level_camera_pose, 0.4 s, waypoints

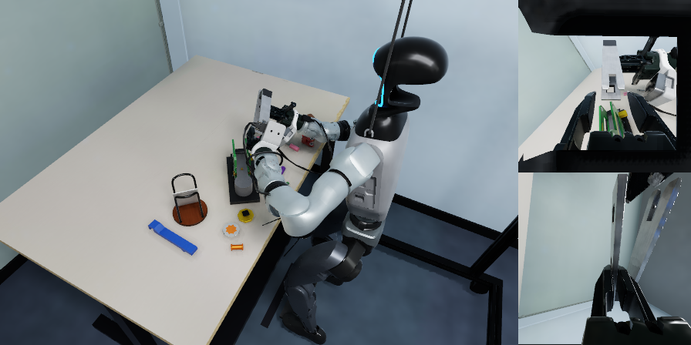R 13 611 837, -90 -44 -4, 42 -82 -39, 6. L 7 625 749, -8 9 99, 90 44 3, 48. Camera 843, 0 73 69, 100 -1 0
R503653459410456496542418461006 L502656437492509599590544503048

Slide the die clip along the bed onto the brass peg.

R503653459410456496542418461000 L501657445492509599590544503050
